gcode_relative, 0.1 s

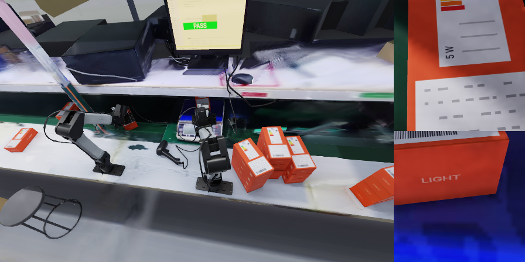R 374 -224 151, 88 12 -45, 14 -99 2, 98. L 357 376 56, 59 45 -67, 61 -79 0, 98. Camera -341 -395 905, 60 20 -77, 20 -98 -10

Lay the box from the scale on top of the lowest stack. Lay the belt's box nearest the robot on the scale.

T1 G91 G1 X3.0 Y2.6 Z-0.3 A-0.2 B0.0 C0.1 S98.2
T2 G91 G1 X2.7 Y1.7 Z-2.2 A-0.6 B-0.5 C0.2 S98.2
